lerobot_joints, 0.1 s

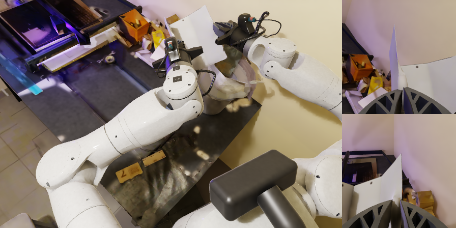R joints 14 -2 -15 -115 93 16 -19, 554 -327 429, 95 14 -27, 15 -99 2, 9. L joints 26 -79 -22 -107 -93 2 71, 523 -149 433, 88 -39 -26, -25 -86 45, 9. Camera 68 182 940, 38 -35 -86, -43 -89 17
{"right_j1.pos": 14.4, "right_j2.pos": -1.7, "right_j3.pos": -14.8, "right_j4.pos": -114.9, "right_j5.pos": 92.7, "right_j6.pos": 15.8, "right_j7.pos": -19.2, "right_grip.pos": 10, "left_j1.pos": 25.8, "left_j2.pos": -79.0, "left_j3.pos": -22.4, "left_j4.pos": -106.6, "left_j5.pos": -93.2, "left_j6.pos": 1.9, "left_j7.pos": 71.2, "left_grip.pos": 10}

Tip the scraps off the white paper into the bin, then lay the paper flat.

{"right_j1.pos": 10.7, "right_j2.pos": -7.8, "right_j3.pos": -18.1, "right_j4.pos": -116.7, "right_j5.pos": 96.1, "right_j6.pos": 12.7, "right_j7.pos": -27.0, "right_grip.pos": 0, "left_j1.pos": 30.4, "left_j2.pos": -74.1, "left_j3.pos": -23.7, "left_j4.pos": -108.5, "left_j5.pos": -95.5, "left_j6.pos": 5.0, "left_j7.pos": 72.8, "left_grip.pos": 0}
